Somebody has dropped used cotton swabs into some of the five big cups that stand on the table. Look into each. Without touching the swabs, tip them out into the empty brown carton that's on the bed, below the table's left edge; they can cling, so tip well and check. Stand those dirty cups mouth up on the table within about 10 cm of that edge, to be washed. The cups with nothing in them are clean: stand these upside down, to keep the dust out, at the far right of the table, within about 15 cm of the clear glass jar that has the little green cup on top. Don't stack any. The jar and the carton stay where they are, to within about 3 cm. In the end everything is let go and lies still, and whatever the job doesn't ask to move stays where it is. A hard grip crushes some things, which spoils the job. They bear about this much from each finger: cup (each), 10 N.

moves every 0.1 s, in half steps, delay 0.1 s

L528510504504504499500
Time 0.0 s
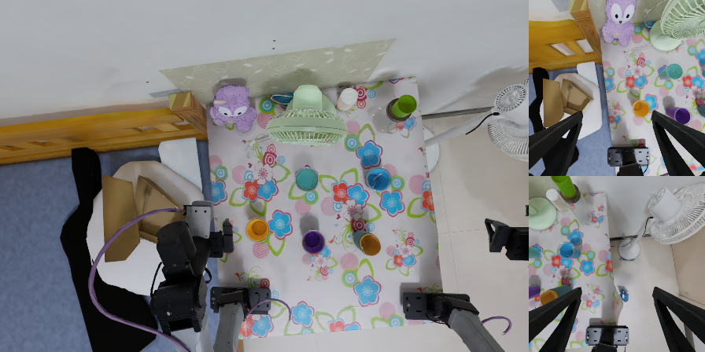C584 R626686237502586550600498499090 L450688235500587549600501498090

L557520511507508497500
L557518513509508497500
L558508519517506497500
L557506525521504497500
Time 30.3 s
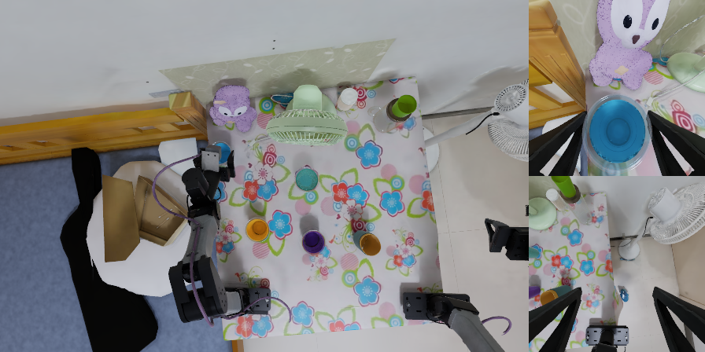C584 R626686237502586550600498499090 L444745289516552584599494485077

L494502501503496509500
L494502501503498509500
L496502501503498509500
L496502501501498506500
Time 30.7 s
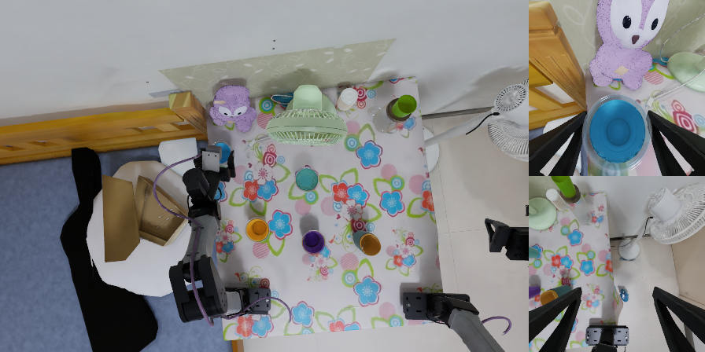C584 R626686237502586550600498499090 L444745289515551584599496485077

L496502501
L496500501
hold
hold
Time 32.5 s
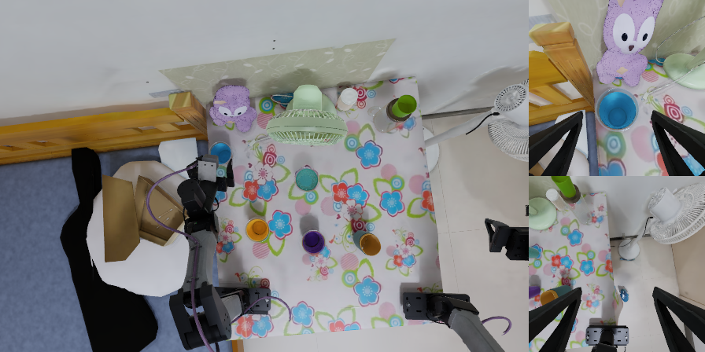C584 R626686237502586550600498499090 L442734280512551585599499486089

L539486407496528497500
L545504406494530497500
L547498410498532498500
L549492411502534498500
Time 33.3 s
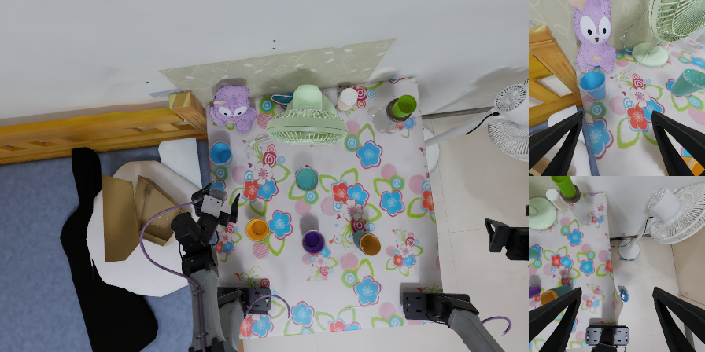C584 R626686237502586550600498499090 L451731255531552580594498465089

L538494437504526499500
L543496436504528499500
L544500428502530498500
L549502411501534496500
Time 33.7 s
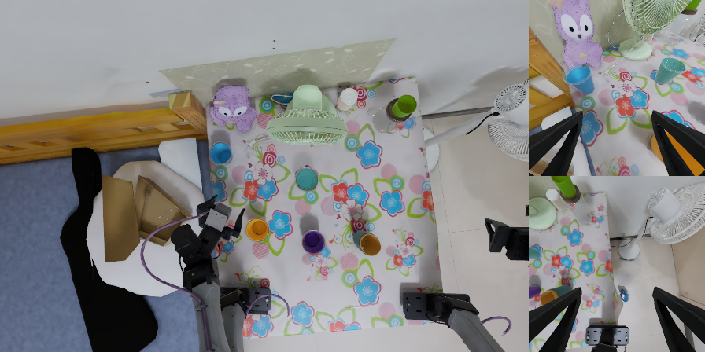C584 R626686237502586550600498499090 L455731247538552577590499457089

L541498434503528496500
L546500430501530494500
L548502427501530494500
L547500422501528494500
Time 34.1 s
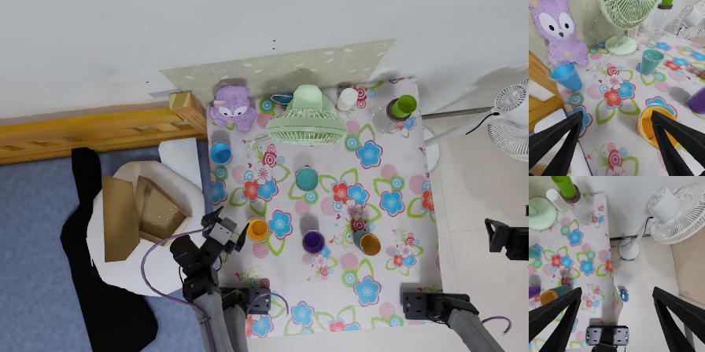C584 R626686237502586550600498499090 L460732236547552571584500446089

L546498428501526494500
L539500447501522492500
L536500453501518492500
L533498459501516492500
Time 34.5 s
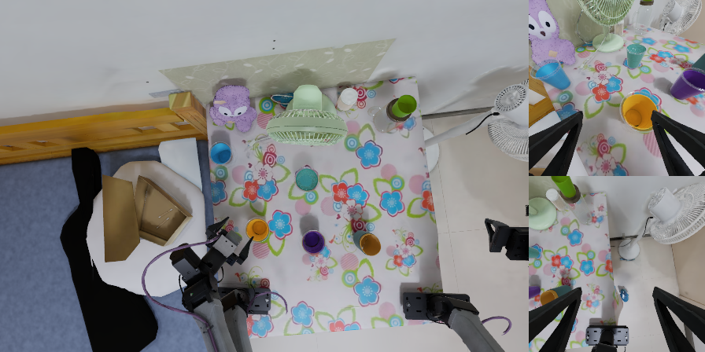C584 R626686237502586550600498499090 L464733228553553567578500438089

L530494462501516492500
L526492466503514492500
L525490470503512492500
L522488473503510492500
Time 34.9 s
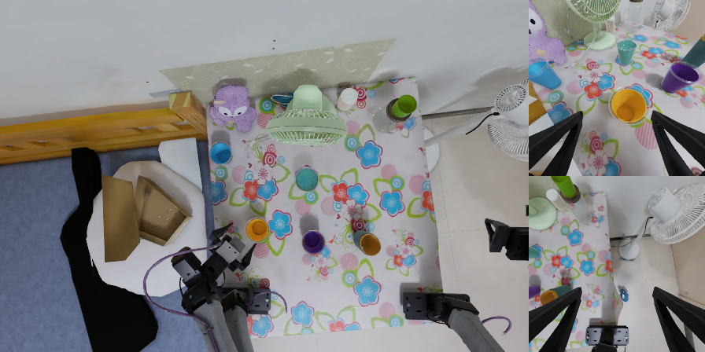C584 R626686237502586550600498499090 L466734223556553563575499434089

L522486475503510492500
L522486475504510490500
L519484481506508491500
L516484488506506491500
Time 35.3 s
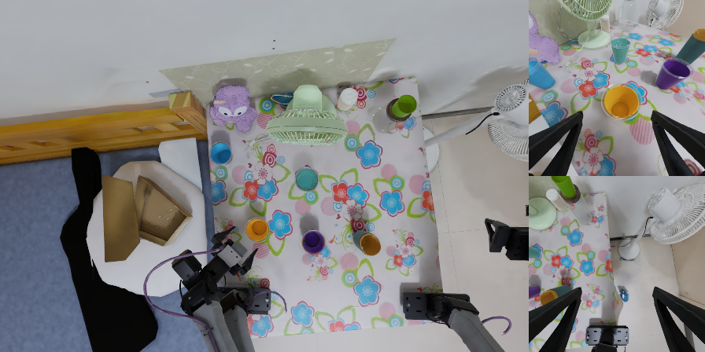C584 R626686237502586550600498499090 L468734220558554561572499431089

L513484492506504491500
L513484496504502490500
L511482496504502490500
L511484496504502490500
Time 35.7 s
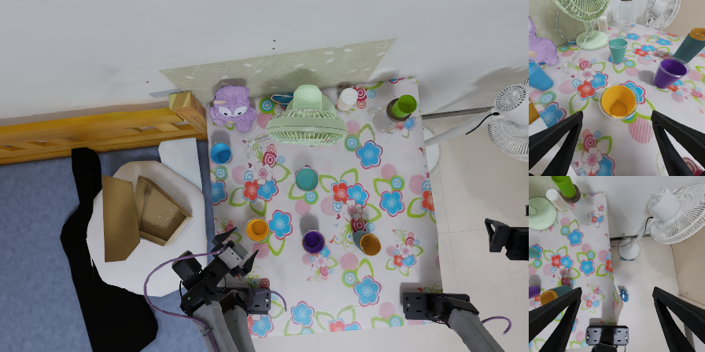C584 R626686237502586550600498499090 L468734219559553560571500430089

L509484497503502492500
L506488501
L502490502
L499492504
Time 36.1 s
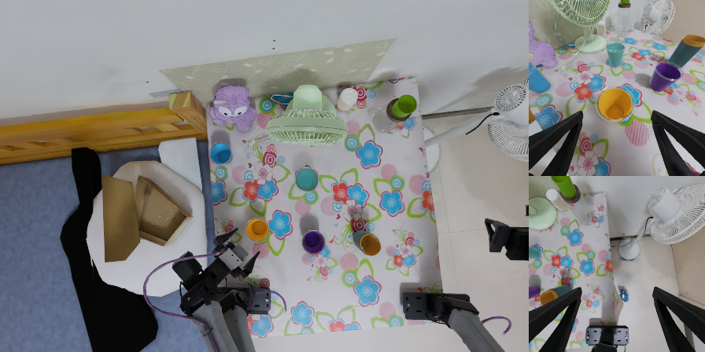C584 R626686237502586550600498499090 L470733219562550560571497429089

L497494504
hold
hold
hold
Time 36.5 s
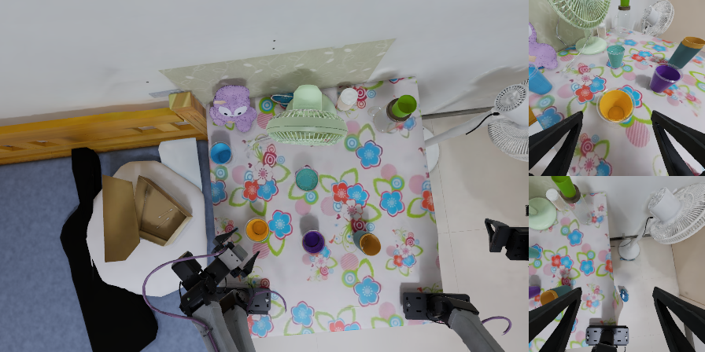C584 R626686237502586550600498499090 L469732219562550561571498429089

hold
L502532502
L504562503
L504566501
L513566510
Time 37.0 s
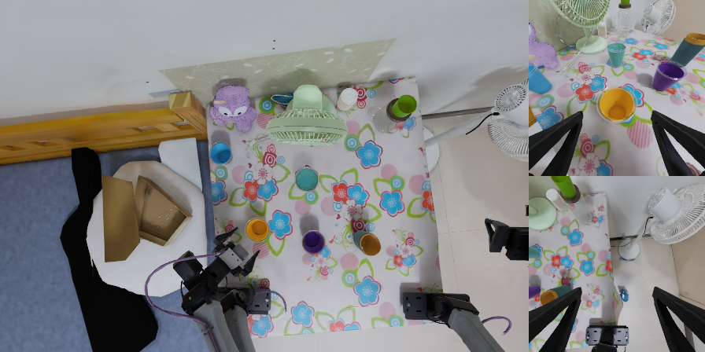C584 R626686237502586550600498499090 L470736219562550561571498429089

L512552524
L514548525
L507536532501494506500
L505526533501492506500
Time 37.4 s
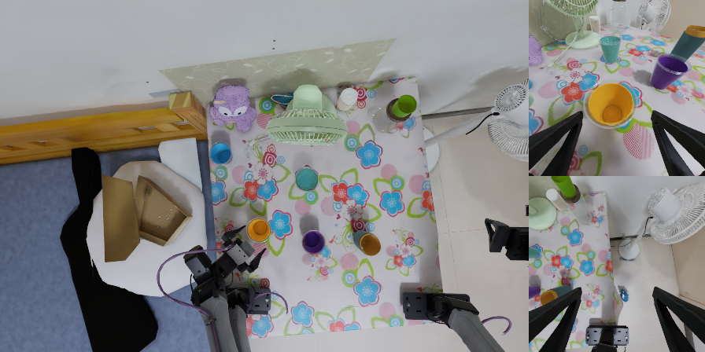C584 R626686237502586550600498499090 L474743220565548558568496427089

L505520531501492506500
L499520522499490506500
L495518519497488506500
L497518518497490506500
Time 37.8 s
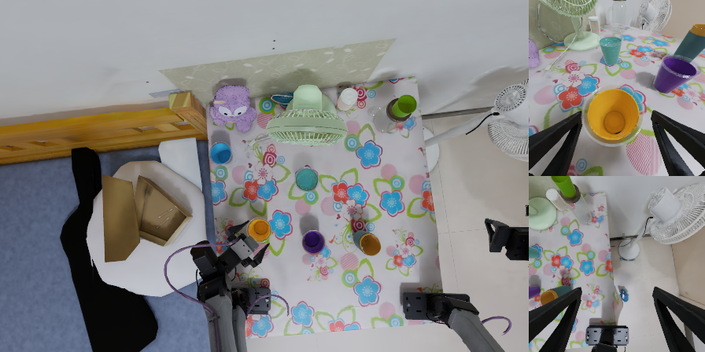C584 R626686237502586550600498499090 L476744224565548559568497427089

L501520516497492506500
L501522516497492506500
L501522516497492506500
L498520514499490506500
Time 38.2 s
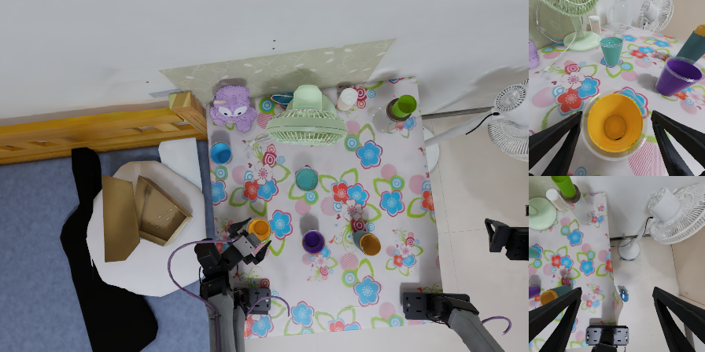C584 R626686237502586550600498499090 L478745226565549558568497427089

L493516509499490506500
L491516507499492506500
L489514504499492506500
L491514503501494506500
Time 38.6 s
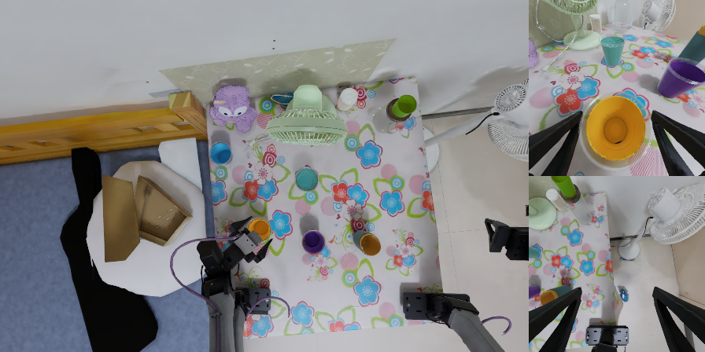C584 R626686237502586550600498499090 L479745227564549559569496428089

L491514503501494506500
L494512501499496506500
L496508501
L498504502
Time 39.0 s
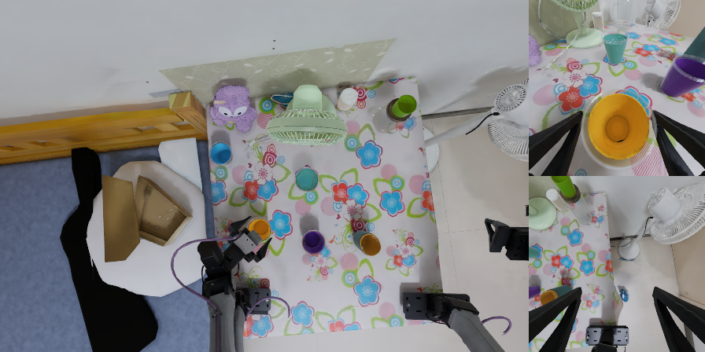C584 R626686237502586550600498499090 L478746227562550560570498429089

hold
hold
hold
hold
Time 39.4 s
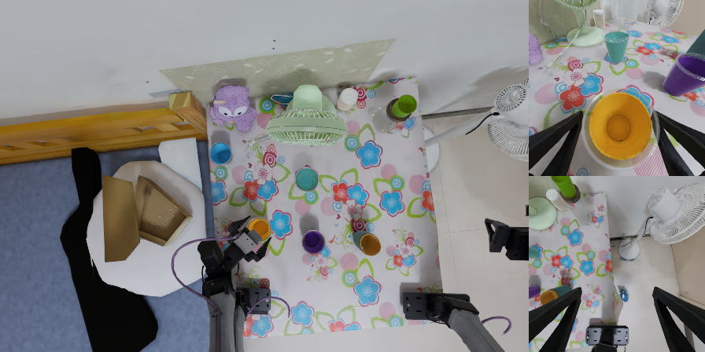C584 R626686237502586550600498499090 L477747228561551561571498430089

L500500498500500498490
L500500498500500498490
L500500498500500498493
hold
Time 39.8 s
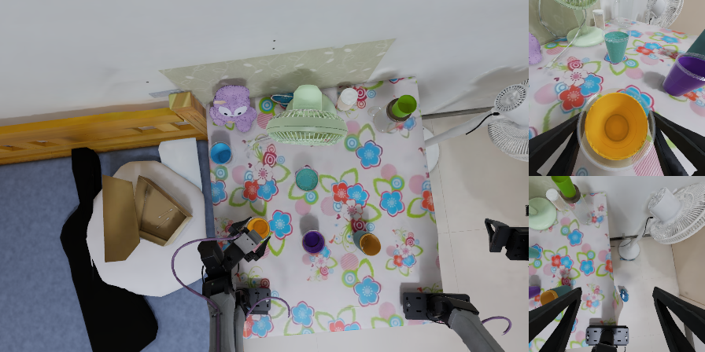C584 R626686237502586550600498499090 L477747228561551561571498430080

hold
hold
hold
L502500498
L502500498
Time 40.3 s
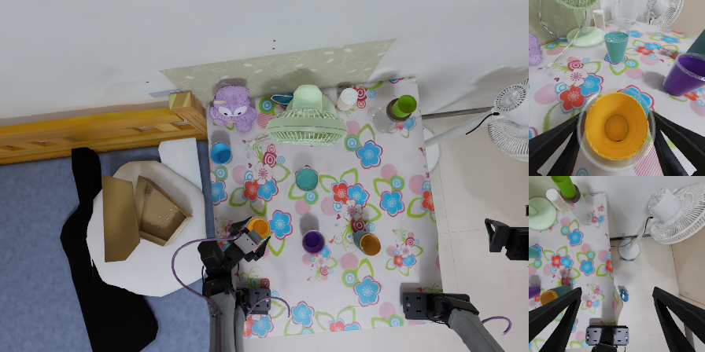C584 R626686237502586550600498499090 L477747228561551561571499430080

hold
hold
hold
hold
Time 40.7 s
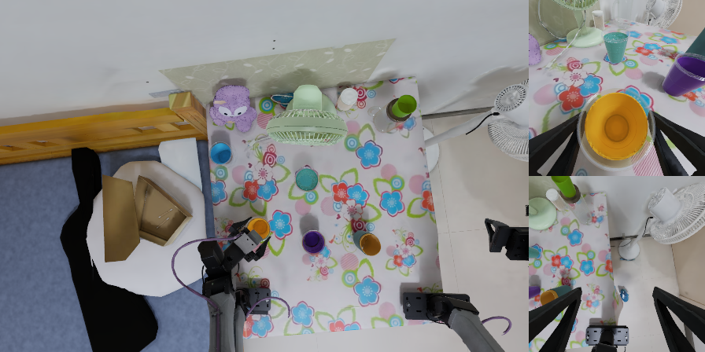C584 R626686237502586550600498499090 L478747227562550560571498429080

hold
L500482498
L500464498
L500438500
L499416506
